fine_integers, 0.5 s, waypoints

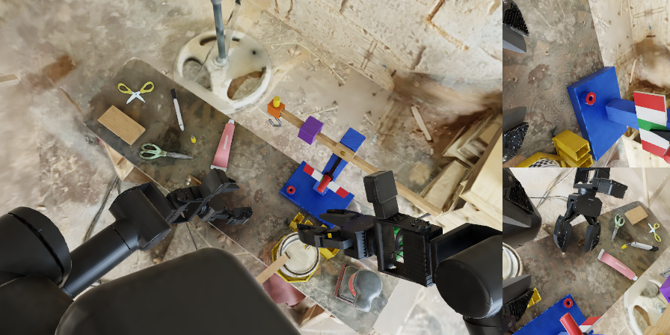R 346 -1 276, -3 67 -74, 81 -41 -41, 59. L 345 186 77, 62 -37 -69, -44 -90 8, 64. Camera 148 18 995, 29 21 -93, 58 -81 0
34614,-123,27601,-21646,-11319,-3950,5872,34480,18570,7692,26218,-5560,10798,6439

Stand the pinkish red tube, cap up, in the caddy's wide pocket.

38206,4990,31311,-20988,-11664,-1751,5765,38481,25096,7056,28587,-914,10442,6390
